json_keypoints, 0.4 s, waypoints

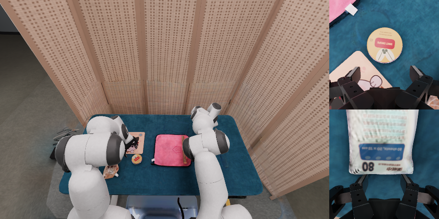R 734 -333 26, 16 8 -98, -42 91 1, 56. L 445 245 56, -22 -27 -94, -78 63 0, 85. Camera -78 1 1098, 68 1 -73, 4 -100 2
{"right": {"points": [714.6, -342.9, 144.0, 749.9, -367.3, 25.7, 718.4, -298.4, 26.4]}, "left": {"points": [470.7, 276.7, 168.5, 403.7, 277.5, 56.0, 485.4, 211.6, 55.8]}}

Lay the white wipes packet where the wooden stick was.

{"right": {"points": [617.8, -404.0, 142.4, 624.7, -441.2, 22.4, 626.7, -365.4, 23.0]}, "left": {"points": [470.9, 276.8, 168.4, 403.8, 277.7, 56.0, 485.5, 211.7, 55.7]}}
